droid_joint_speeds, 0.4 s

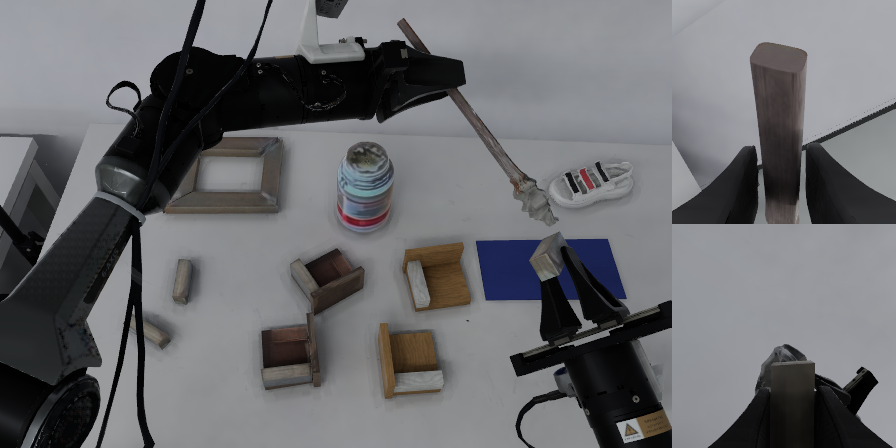R joints 48 60 -18 35 -56 106, 273 -147 299, 92 32 22, -8 71 -70, 16. L joints -19 105 -105 -81 55 20, 405 -34 392, 29 -95 -11, -46 -24 85, 19. Camera -5 38 762, 56 3 -83, 6 -100 0

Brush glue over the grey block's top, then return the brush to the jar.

[0.01, 0.00, 0.00, 0.02, -0.01, -0.01, 1.00, 0.04, 0.03, -0.08, 0.00, 0.03, -0.05, 1.00]
